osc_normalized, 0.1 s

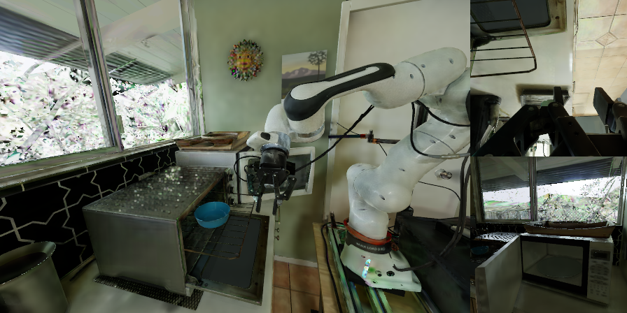R 313 284 247, 1 69 -72, -100 4 1, 39. Camera 241 661 477, 36 -90 -23, -93 -36 -4

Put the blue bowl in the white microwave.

[0.075, -0.004, 0.004, 0.047, -0.064, -0.057, 0.13]
